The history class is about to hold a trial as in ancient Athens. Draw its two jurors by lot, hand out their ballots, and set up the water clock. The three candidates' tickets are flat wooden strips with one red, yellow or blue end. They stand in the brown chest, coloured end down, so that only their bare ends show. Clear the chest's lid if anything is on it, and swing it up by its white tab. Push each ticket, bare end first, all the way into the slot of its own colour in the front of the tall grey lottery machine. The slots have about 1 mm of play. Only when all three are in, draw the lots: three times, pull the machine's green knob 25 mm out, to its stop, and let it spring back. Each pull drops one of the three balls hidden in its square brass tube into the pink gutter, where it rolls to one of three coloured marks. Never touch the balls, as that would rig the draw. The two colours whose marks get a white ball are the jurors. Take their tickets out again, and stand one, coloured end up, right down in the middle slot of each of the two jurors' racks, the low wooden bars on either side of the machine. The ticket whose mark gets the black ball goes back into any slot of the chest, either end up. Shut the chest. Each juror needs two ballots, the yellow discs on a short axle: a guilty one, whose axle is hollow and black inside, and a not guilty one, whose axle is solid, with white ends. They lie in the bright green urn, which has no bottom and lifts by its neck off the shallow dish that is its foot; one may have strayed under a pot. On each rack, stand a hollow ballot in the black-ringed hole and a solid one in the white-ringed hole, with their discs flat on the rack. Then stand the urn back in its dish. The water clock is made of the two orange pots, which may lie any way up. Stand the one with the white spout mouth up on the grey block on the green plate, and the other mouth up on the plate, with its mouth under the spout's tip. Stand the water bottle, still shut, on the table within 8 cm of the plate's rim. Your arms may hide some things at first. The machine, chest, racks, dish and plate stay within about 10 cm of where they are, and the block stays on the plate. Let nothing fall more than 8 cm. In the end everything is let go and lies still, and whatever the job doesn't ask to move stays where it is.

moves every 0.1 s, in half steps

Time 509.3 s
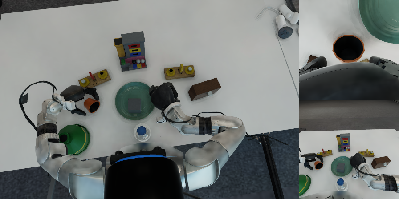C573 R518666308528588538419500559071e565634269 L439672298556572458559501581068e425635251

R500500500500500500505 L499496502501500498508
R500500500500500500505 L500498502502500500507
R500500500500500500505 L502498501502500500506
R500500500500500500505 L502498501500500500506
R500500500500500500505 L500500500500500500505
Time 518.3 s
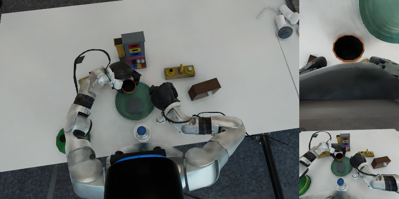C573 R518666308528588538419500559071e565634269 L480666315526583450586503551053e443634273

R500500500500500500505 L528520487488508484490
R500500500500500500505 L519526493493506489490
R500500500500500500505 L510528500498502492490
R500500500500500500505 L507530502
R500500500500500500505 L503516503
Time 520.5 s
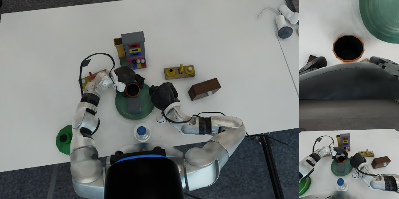C573 R518666308528588538419500559071e565634269 L483673314530579446588500548062e448635275

R500500500500500500505 L500500500500500500505
R500500500500500500505 L500500500500500500505
R500500500500500500505 L500500500500500500505
R500500500500500500505 L494484510500500500505
R500500500500500500505 L489468521500500500505
R500500500500500500505 L482454521500498500505
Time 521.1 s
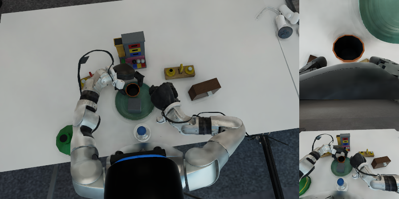C573 R518666308528588538419500559071e565634269 L482670316529579446588501548062e448632276

R500500500500500500505 L476452510498496499505
R503514503500500500505 L472448495500496498505
R506528507500500500505 L472444486500496498505
R509534510500500498505 L466438478500494498505
R509532512500500498505 L462436472500492498505
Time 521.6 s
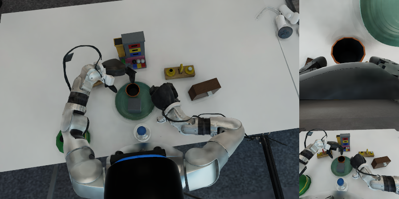C573 R519670309528588539419500559071e565635269 L474658315530579447586502552062e440631272

R509526510498500500505 L465444474499492496505
R508526508498500500505 L462446472501492496505
R508524508498500500505 L458448471501490496505
R508522508500502498505 L456452472501490498505
R505516505500502498505 L472466480501494498505
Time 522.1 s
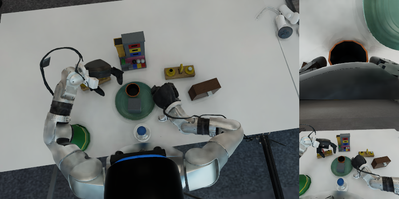C573 R521675311528588538419500559071e564637268 L465648309534579449582501557062e430629264

R503510503500500498505 L473476484500494498505
R502504501500500500505 L471484482500494498505
R502504500498500500505 L469486483500492498505
R502504500498500500505 L474488486500494498505
R502502500498500499505 L479488489500494498505
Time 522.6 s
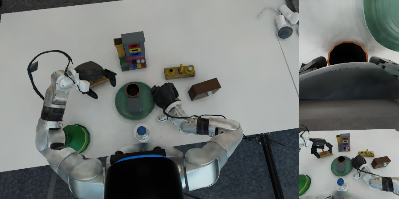C573 R521675311527588538419500559071e564637268 L460645305536579450580501560062e426628260

R502502500500500498505 L479492491500496498505
R502500500500500498505 L482492492501496498505
R502500500500502500505 L482492492502496500505
R500500500500500500505 L480492493500494500505
R500500500500500500505 L484494494500496500505
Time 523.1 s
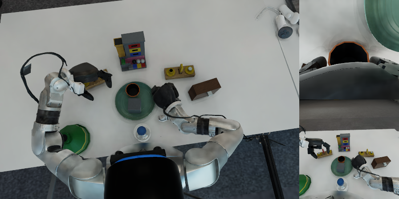C573 R521676311528588538419501559071e564637268 L456644303537579451579501561062e425627258

R500500500500500500505 L489496497500496498505
R500500500500500500505 L491498498500498498505
R500500500500500500505 L493498498500498500505
R500500500500500500505 L494498500500496500505
R500500500500500500505 L494498500500496500505
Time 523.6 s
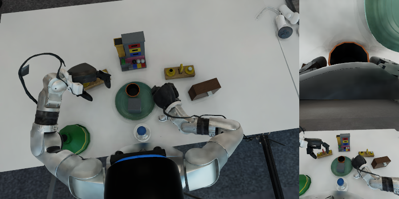C573 R521676311528588538419501559071e564637268 L456643303538579451579501562063e424627257

R500500500500500500505 L494500501500498500505
R500498500500500500505 L496500501500498500505
R500500500500500500505 L498500500500498500505
R500500500500500500505 L500500498500500500505
R500500500500500500505 L500500500500500500505
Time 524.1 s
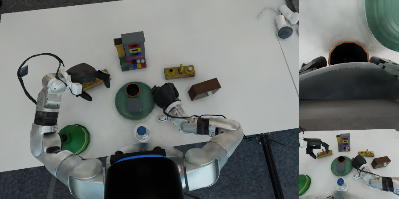C573 R521676311528588538419501559071e564637268 L455643303538579451578501563063e424627257

R500500500500500500505 L500500500500500500505
R500500500500500500505 L500500500500500500505
R500500500500500500505 L500500500500500500505
R500500500500500500505 L500500500500500500505
R500500500500500500505 L500500500500500500505
R500500500500500500505 L500500500500500500505
R500500500500500500505 L500500500500500500505
R500500500500500500505 L500500500500500500505
R500500500500500500505 L500500500500500500505
R500500500500500500460 L500500500500500500505
R500500500500500500460 L500500500500500500505
R500500500500500500470 L500500500500500500505
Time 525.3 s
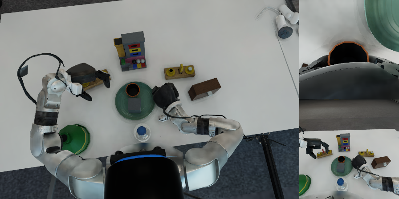C573 R521676311528588538419501559052e564637268 L455643303538579451578501563063e424627257

R500500500500500500484 L500500500500500500505
R500500500500500500484 L500500500500500500505
R500500500500500500484 L500500500500500500505
R498484500 L500500500500500500505
R498468500 L500500500500500500505
R498458499 L500500500500500500505
R496454499 L500500500500500500505
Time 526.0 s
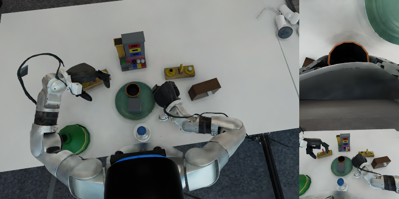C573 R521671311529588537419501559052e565634269 L455643303538579451578501563063e424627257

R496470499 L500500500500500500505
R496486499 L500500500500500500505
L500500500500500500505
L500500500500500500505
L500500500500500500505
R476474494480500517490 L500500500500500500505
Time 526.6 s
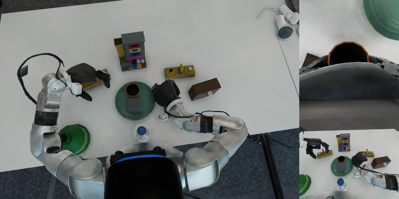C573 R520668311527589536419501559052e566632269 L455643303538579451578501563063e424627257

R451450485458500531490 L500500500500500500505
R435446477443498543490 L500500500500500500505
R431456472437498544490 L500500500500500500505
R431466470435498545490 L500500500500500500505
R430466474437500544490 L500500500500500500505
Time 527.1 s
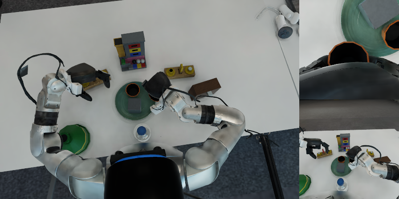C573 R508658307501600501419500558052e563628275 L455643303538579451578501563063e424627257

R433470479437500544490 L500500500500500500505
R436470481437502544490 L500500500500500500505
R436474483439502544490 L500500500500500500505
R436476481439502544490 L500500500500500500505
R438494482439502544490 L500500500500500500505
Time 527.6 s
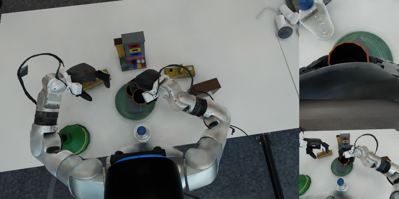C573 R493653301470584456419501558052e555633279 L455643303538579451578501563063e424627257

R440508484441502544490 L500500500500500500505
R461522493462502528490 L500500500500500500505
R480526501481502515490 L500500500500500500505
R493530504495500505490 L500500500500500500505
R494532500 L500500500500500500505
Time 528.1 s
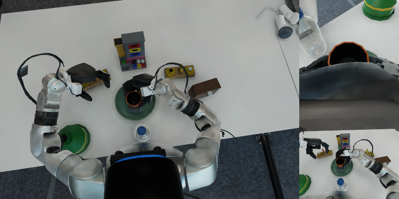C573 R485659299455562436419501559052e550640277 L455643303538579451578501563063e424627257

R496522499 L500500500500500500505
R496510499 L500500500500500500505
R496500499 L500500500500500500505
R495500497 L500500500500500500505
R495500497500500502520 L500500500500500500505
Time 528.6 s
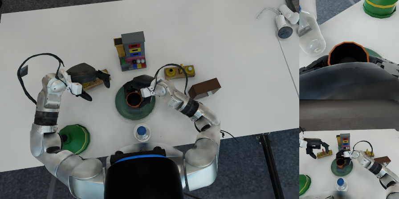C573 R485661299455562436419501559052e550641276 L455643303538579451578501563063e424627257

R495500497500500502520 L500500500500500500505
R498498499500498502513 L500500500500500500505
R500498498500498500511 L500500500500500500505
R500498498500498500508 L500500500500500500505
R500500500498500500507 L500500500500500500505
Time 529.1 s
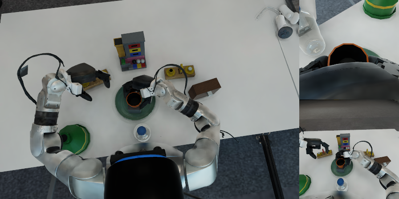C573 R485661299455562436419500558060e550641276 L455643303538579451578501563063e424627257

R500500500498500500506 L500500500500500500505
R500500500500500500506 L500500500500500500505
R500500500500500500506 L500500500500500500505
R500500500500500500505 L500500500500500500505
R500500500500500500505 L500500500500500500505
R500500500500500500505 L500500500500500500505
R510484516500500500510 L500500500500500500505
R522468532500500500510 L500500500500500500505
R533456543500502502514 L500500500500500500505
R538454546500504502512 L500500500500500500505
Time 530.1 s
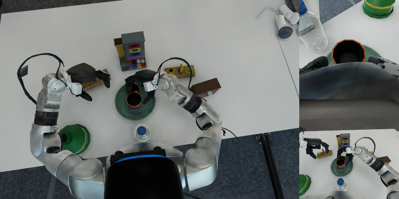C573 R488657303455563436419501558066e551638278 L455643303538579451578501563063e424627257

R550454537499514502511 L500500500500500500505
R563456528499524502509 L500500500500500500505
R551466516500522502508 L500500500500500500505
R550466510500524502507 L500500500500500500505
R560466510500530502506 L500500500500500500505
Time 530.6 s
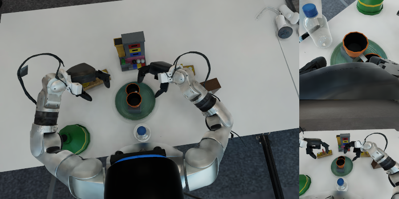C573 R501648309446563444429501570072e559634276 L455643303538579451578501563063e424627257

R553472507500526502506 L500500500500500500505
R549470508501524504505 L500500500500500500505
R550470510502526501505 L500500500500500500505
R554472511502528501505 L500500500500500500505
R533480508502518501505 L500500500500500500505
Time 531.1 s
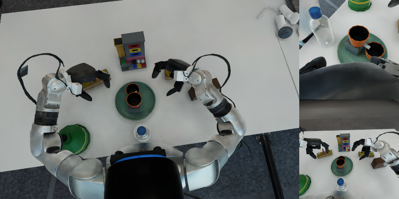C573 R512643310437562454442501582072e566631270 L455643303538579451578501563063e424627257

R529482507502514501505 L500500500500500500505
R529484507502514501505 L500500500500500500505
R531486507500516500505 L500500500500500500505
R525488508500514500505 L500500500500500500505
R522488507502512500505 L500500500500500500505
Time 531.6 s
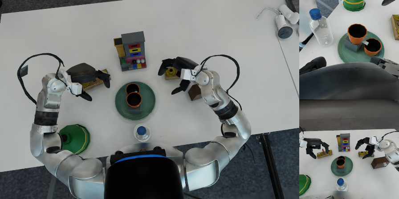C573 R516640311433562459449501586072e568629268 L455643303538579451578501563063e424627257

R522490507502512500505 L500500500500500500505
R522492505502512500505 L500500500500500500505
R522492507502512500505 L500500500500500500505
R520492505500510500505 L500500500500500500505
R514494507500508502505 L500500500500500500505
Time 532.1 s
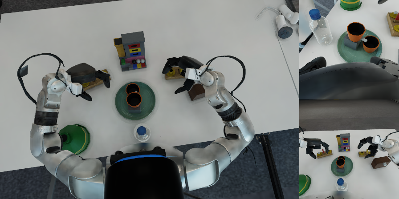C573 R519639311431562464454501589072e570628267 L455643303538579451578501563063e424627257

R509498504500504500505 L500500500500500500505
R507500504502504500505
R507500504502504500505
R507500504502504500505
R505498503502502500505
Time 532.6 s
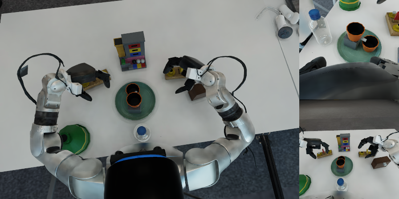C573 R520639312430562465455501589072e570628266 L455643303538579451578501563063e424627257

R505498503500502500505
R502500501500502500505
R502500501500500500505
R500500500500500500505
R500500500500500500505
R474514496500488500505
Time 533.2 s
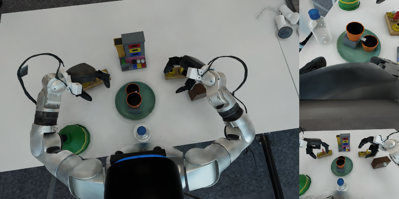C573 R520638312430562464455500589072e569629267 L455643303538579451578501563063e424627257

R447526493500474500505
R441530494500472498505
R438534493499470496505
R434538492499466496505
R440534490500468498505
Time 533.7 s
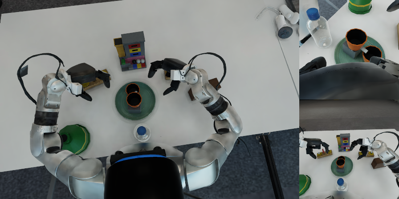C573 R508643311437561452439500579072e564632272 L455643303538579451578501563063e424627257

R440536490499468496505
R434536490499466496505
R438534491501468498505
R448538482501474498500
R453538475501480498500
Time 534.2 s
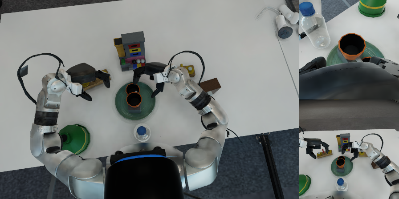C573 R494652308450561438422500563072e554636278 L455643303538579451578501563063e424627257

R457530476501484498500
R469528475501490498500
R477526475
R479522474
R480516476
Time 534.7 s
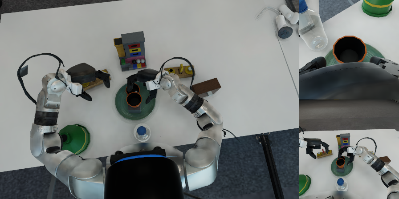C573 R489657304454562437420501560072e551639277 L455643303538579451578501563063e424627257

R483512480500498500496
R483510482
R483510482
R485510481
R485510481
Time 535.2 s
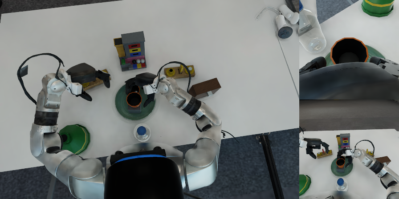C573 R487660301453562437420501560072e551640276 L455643303538579451578501563063e424627257

R488506484
R489502488
R491500490
R492500492502496501461
R492498492502494501461
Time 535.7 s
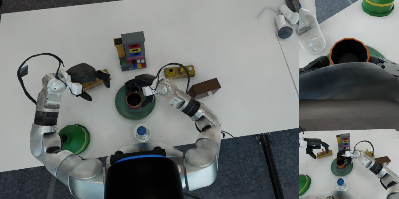C573 R486661301453562437420501560063e551641276 L455643303538579451578501563063e424627257

R492498492500494502472
R494498493500496500484
R497500495500498500484
R497500497500498500484
R500498498
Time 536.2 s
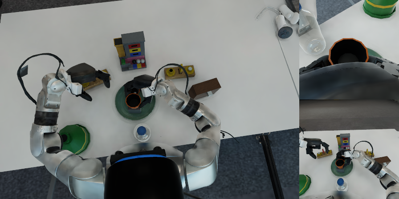C573 R485661300454562436419501559052e550641276 L455643303538579451578501563063e424627257

R500500500
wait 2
R500494502500488500490
R500490500500474500490
R500492500500466500490
R499498496498462500490
R501506498498466500490
